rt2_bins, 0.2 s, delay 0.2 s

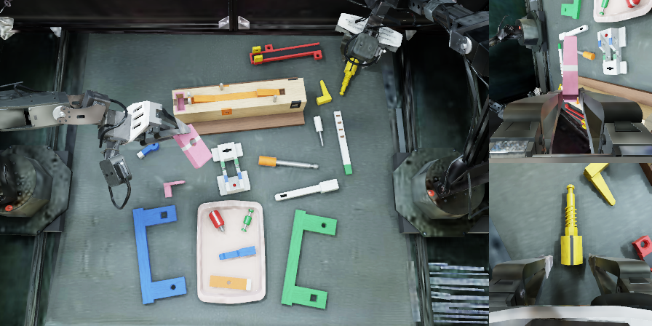R 336 -303 21, -31 14 -94, 38 92 1, 43. L 76 93 227, -1 -79 -62, 1 61 -79, 16. Camera -180 -17 993, 25 -1 -97, 1 -100 1

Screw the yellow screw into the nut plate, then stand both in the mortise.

0 128 128 128 128 128 128 75 128 128 128 128 128 128 255
